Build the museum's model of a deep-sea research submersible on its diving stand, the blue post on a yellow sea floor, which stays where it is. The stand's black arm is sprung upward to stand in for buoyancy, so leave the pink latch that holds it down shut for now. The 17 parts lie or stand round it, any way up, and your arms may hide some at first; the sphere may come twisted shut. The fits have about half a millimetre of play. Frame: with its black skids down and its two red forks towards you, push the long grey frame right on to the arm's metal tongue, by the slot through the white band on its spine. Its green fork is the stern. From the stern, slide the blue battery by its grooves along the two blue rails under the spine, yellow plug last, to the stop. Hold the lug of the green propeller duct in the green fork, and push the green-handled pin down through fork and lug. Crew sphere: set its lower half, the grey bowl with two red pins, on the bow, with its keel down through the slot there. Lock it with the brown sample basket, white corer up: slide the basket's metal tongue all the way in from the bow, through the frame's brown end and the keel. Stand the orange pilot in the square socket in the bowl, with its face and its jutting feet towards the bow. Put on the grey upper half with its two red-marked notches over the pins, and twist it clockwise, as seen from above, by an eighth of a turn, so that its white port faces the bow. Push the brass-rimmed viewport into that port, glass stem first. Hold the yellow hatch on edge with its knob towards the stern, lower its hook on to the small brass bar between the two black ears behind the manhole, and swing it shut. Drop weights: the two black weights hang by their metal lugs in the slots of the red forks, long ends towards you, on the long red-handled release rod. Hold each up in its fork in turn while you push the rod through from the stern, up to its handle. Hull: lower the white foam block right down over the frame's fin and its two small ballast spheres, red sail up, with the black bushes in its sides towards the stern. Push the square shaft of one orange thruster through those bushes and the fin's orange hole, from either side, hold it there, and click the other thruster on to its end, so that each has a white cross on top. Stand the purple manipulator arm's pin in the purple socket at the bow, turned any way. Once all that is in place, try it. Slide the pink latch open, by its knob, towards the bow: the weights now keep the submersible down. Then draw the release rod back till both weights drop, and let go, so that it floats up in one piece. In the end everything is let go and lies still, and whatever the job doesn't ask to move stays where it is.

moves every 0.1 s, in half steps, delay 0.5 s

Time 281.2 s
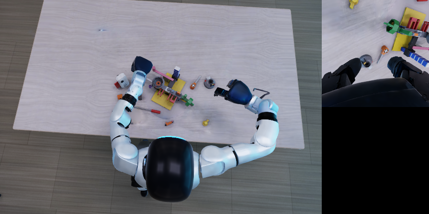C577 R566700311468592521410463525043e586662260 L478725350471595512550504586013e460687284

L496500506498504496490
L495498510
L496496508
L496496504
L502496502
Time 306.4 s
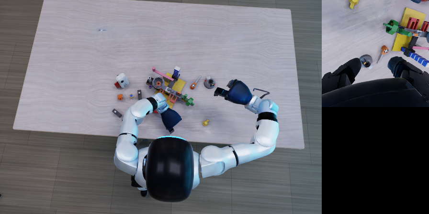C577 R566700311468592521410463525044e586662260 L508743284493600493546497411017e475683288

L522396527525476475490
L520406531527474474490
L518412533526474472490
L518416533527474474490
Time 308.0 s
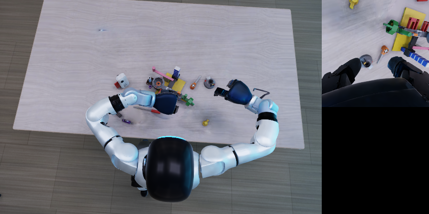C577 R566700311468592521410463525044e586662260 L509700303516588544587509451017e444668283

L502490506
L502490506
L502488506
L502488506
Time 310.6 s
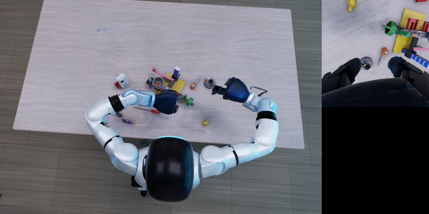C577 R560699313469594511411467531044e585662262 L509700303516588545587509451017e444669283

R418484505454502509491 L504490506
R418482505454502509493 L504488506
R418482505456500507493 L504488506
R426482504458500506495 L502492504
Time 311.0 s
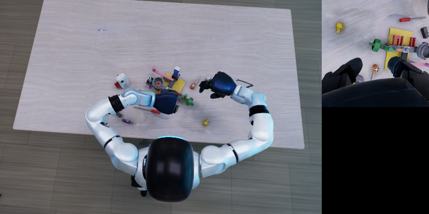C577 R546697313465593486411473538039e583661267 L509700303516588545587509451017e444669283

R448486503470500504500 L502492504
R456486503476502503500 L502492504
R458486502478500503500 L502494504
R456488505478500503500 L502494504
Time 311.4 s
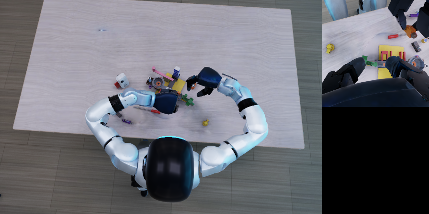C577 R532694314461584462413480545030e579661273 L509700303517588545587509451017e444669283

R464488502482498503500 L502494504
R474494501488500503500 L502492504
R478496497494500502500 L502492504
R480498495 L502494502
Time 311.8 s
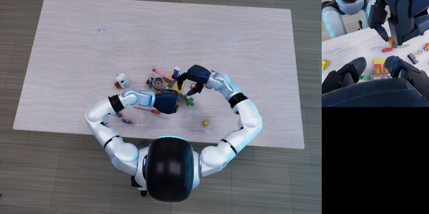C577 R523693314459575448413486548028e575662277 L509700303517588545587509451017e444669283

R482500493498498500500 L502494502
R480500493498498502500 L502496502
R480502493 L502496502
R484498495498498502500 L502496502
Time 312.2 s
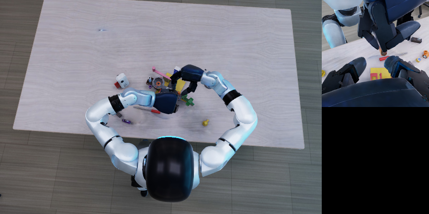C577 R518693314458569441413490549028e572662280 L509699304517587546587509451017e444668283

R488498497 L502496502
R492498498 L502496502
R494496498 L500496502
R496496498
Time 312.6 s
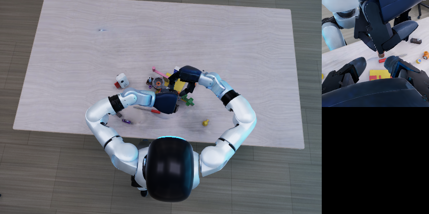C577 R516694313458568440414490550028e572663280 L509699304517587546587509451017e444668283

R496496498
R496496498
R496496498
R496496500
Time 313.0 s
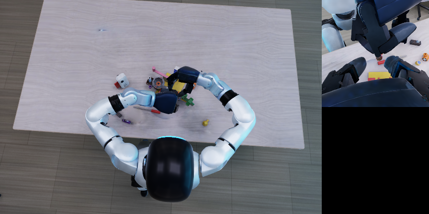C577 R515694313458567439414491550028e571663281 L509699304517587546587508451017e444668283

R496496500
R496496500
R496496498
R496496498
R496496498
R496496500
R496496500
R496496500
R496496498
R496496500
R496496500
R498496500
R496496498
R496496500
R498496500
R498496500
R496496500
R492498494504498500500
R487498491506498498500
R485500489508498498500
R489504491506498498500
R492506492
R494504494
R496506494
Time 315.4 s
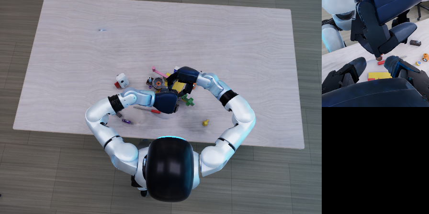C577 R514694312458567439413491549028e571663281 L509699304518587546587508451017e444668283

R496508494
R498506496
hold
hold
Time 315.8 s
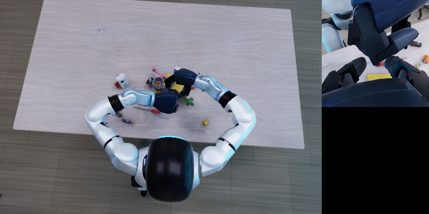C577 R512695311459568440413490549028e572663281 L509699304518587546587508451017e444668283

hold
hold
R502502502502502498500
hold
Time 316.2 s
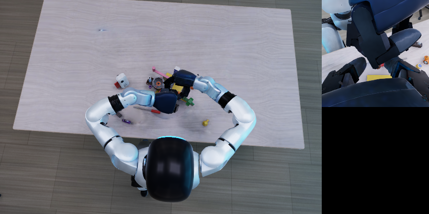C577 R512696310459568440413490548028e572663280 L509699304518587546587508451017e444668283

R502500500502502498473
R500500500502500498473
R500500500500500498482
R502500500500498498494 L498502502
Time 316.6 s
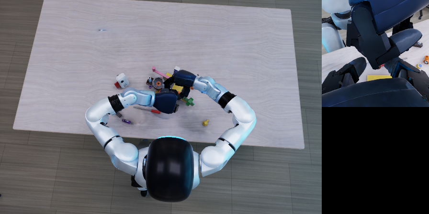C577 R512696310459569440413490548028e572663280 L509699304518587546587508451017e444668283

R502500500500498498494
R502500500500498498494
hold
hold
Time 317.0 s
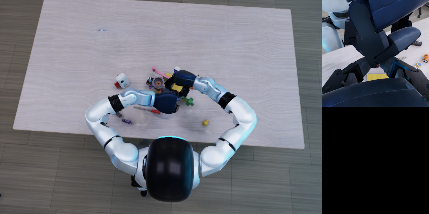C577 R512696310458569441414490550009e572663280 L510698304519587546587507450017e444668283

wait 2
L500502500500498500516
L500500500500498500516
L498500500500498500513
L500500500498500500508
L500500500498500500506
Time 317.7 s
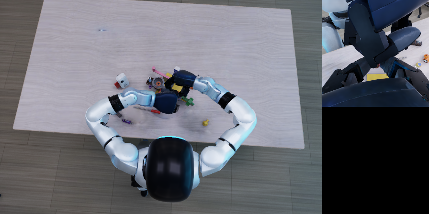C577 R512696310458569441414490549009e572663280 L510698303518587546587508451017e444668283

L500500500498502500505
L502500498498502498505
L502502498500502498505
L500492492500502498505
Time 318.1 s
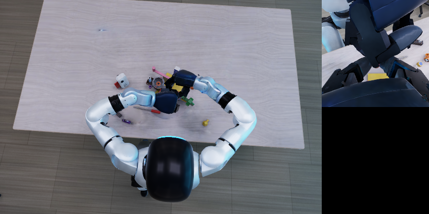C577 R512696310459570441413491549009e572663280 L510699304517587547587509452022e444668283

L497482486
L493466480
L495454474
R502504502 L499466478
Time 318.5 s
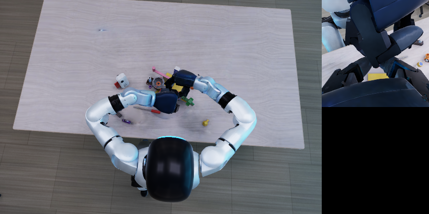C577 R512696310459570441413491549009e572663280 L510699304517587546587509452023e443668283

L505484482496504498500
L505496488
L506498492
L506498492498504496500
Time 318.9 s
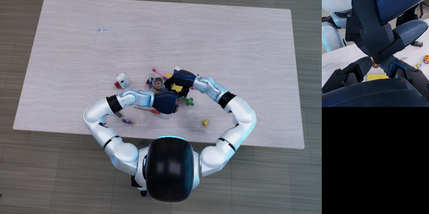C577 R512696310460570440413491548009e572663280 L508694303515587548588510454024e442666282

L506498494
L506498494
L506498494
L506498494
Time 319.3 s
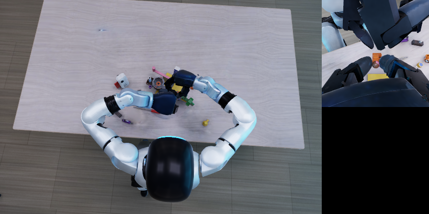C577 R512696310460570440413491548009e572663280 L508692301515587547588510453024e441665281

L506498494
L506498494
L506500494
L504500494
L504500496
L502500496
L502500496
L502500496
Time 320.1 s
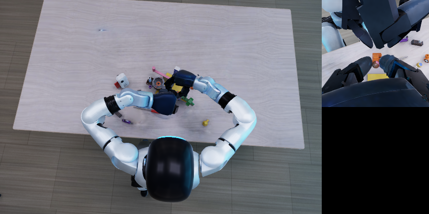C577 R512696310459570441413491549009e572663280 L508692301516587547588509453024e441665281

L502500496
hold
hold
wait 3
R493514514512498491494 L488494499498498500500
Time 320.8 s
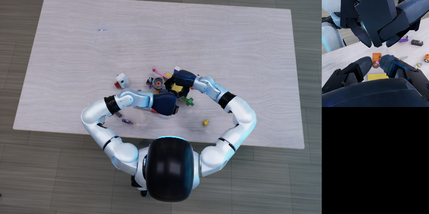C577 R512696310459570441413491549009e571663281 L508692301517587546587509452024e441665281

R486528529523496481494 L476488499498496498500
R482534539531494476494 L450494509494486496500
R485530545533496476494 L435504518490480493500
R490522539527498480494 L443508519490482493500
R488518537525498483494 L441508523489482491500
R486516537525500485494 L433510528489480491500
R484514537527498484494 L422514533490476493500
